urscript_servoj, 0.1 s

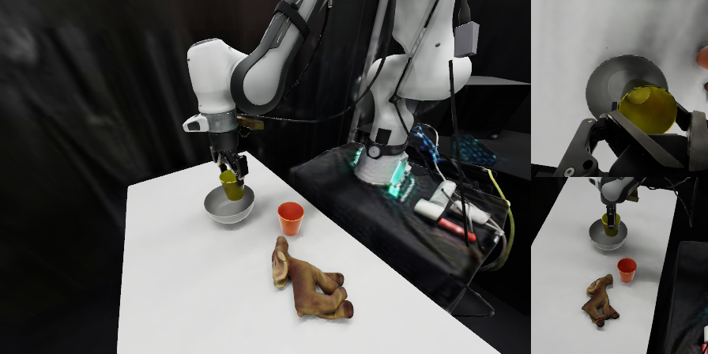R joints -10 17 -7 -126 3 142 -35, 527 -158 147, 0 1 -100, -26 97 1, 77. Camera 658 283 456, -41 -72 -57, -85 52 -5
servoj([-0.1737, 0.2912, -0.1242, -2.1995, 0.0553, 2.4831, -0.6023])
rq_move(33)

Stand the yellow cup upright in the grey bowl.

servoj([-0.1802, 0.4188, -0.1234, -2.1092, 0.0698, 2.5194, -0.6134])
rq_move(147)
